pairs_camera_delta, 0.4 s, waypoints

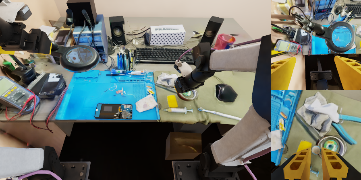R 212 -8 653, -18 33 93, 92 -28 28, 21. L -308 -114 402, -1 20 98, 100 1 0, 93. Camera 560, 0 -62 -78

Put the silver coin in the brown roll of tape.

R: position x=+44 y=-7 z=+1 rotation rx=+6.1 ry=+0.2 rz=+0.7 grip=-7 | L: position x=+0 y=+0 z=+0
